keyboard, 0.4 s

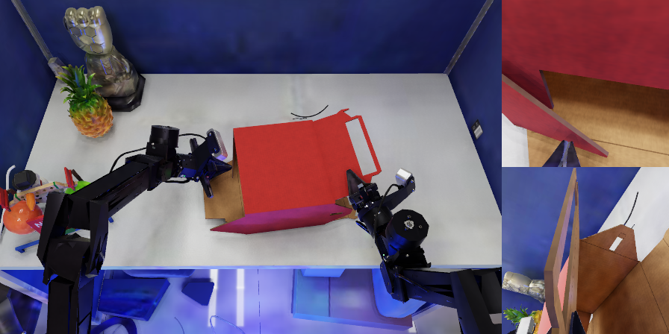R 216 703 408, -32 9 94, 42 91 6, 2. L -57 808 493, 82 50 27, 31 0 -95, 0. Camera 846, 0 85 52, 100 0 0

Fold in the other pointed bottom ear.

R> f1 x2 L> a36 r10 s16 q2
